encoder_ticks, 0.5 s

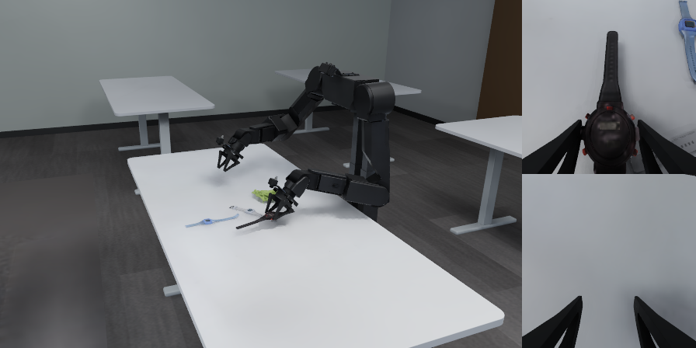R joints -18 41 33 -103 -43 -19 54, 462 -261 103, 64 16 -75, 24 -97 0, 52. L joints -3 -4 -17 106 -4 29 -57, 401 178 53, 72 14 -68, 19 -98 0, 55. Camera 1017 1669 801, -34 -88 -34, -93 36 0
1842,2518,2423,872,1564,1835,2659,52,2015,2003,1856,3254,2005,2374,1399,55

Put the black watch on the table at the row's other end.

1842,2518,2423,872,1564,1835,2659,53,2020,2003,1852,3257,2003,2375,1399,13
